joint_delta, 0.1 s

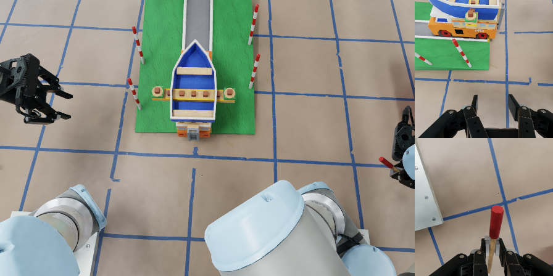R joints 31 -120 140 -111 -90 -133, 249 -525 143, 1 0 -100, 96 -28 1, 23. L joints -52 -66 -130 -87 62 128, 358 319 203, 13 -50 -86, -99 -8 -10, 53. Camera -4 -44 900, 39 1 -92, 5 -100 1

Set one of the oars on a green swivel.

R542501484511502537477 L529506496497523521501
